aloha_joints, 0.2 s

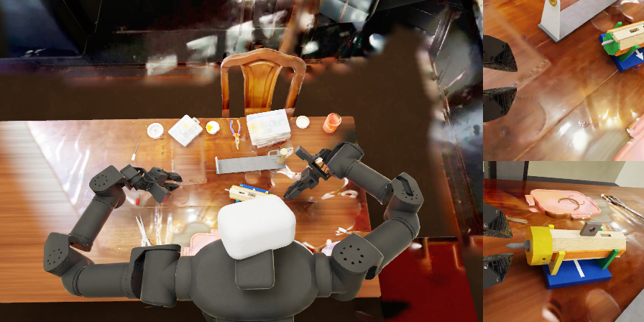R joints -62 -56 87 -92 -54 42 64, 293 -167 85, -43 65 -62, 69 -20 -69, 19. L joints 2 72 -15 -102 -16 -29 -55, 363 291 109, 13 -46 -88, -72 57 -40, 19. Camera 28 25 1325, 33 0 -94, -2 -100 0
[0.027, 1.250, -0.269, -1.778, -0.274, -0.500, -0.961, 0.21, -1.075, -0.985, 1.522, -1.602, -0.951, 0.735, 1.119, 0.21]

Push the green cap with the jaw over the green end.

[0.315, 1.490, -0.098, -1.830, -0.476, -0.491, -0.665, 0.21, -1.075, -0.985, 1.522, -1.602, -0.951, 0.735, 1.119, 0.22]
